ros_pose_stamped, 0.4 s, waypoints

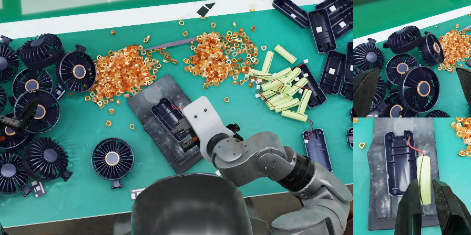R 227 -39 70, 58 29 -76, 45 -89 1, 14. L 295 271 180, 72 -34 -61, -40 -92 4, 82. Camera 69 15 905, 20 -3 -98, -12 -99 0
right_pose: {position: {x: 0.2273, y: -0.0391, z: 0.0697}, orientation: {x: -0.913, y: -0.218, z: -0.337, w: 0.076}}
right_gripper: {position: 0.0142}
left_pose: {position: {x: 0.2948, y: 0.2709, z: 0.1797}, orientation: {x: 0.881, y: -0.172, z: 0.427, w: 0.108}}
left_gripper: {position: 0.0822}

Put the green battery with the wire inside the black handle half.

right_pose: {position: {x: 0.2329, y: -0.0253, z: 0.0714}, orientation: {x: -0.907, y: -0.240, z: -0.336, w: 0.086}}
right_gripper: {position: 0.0000}
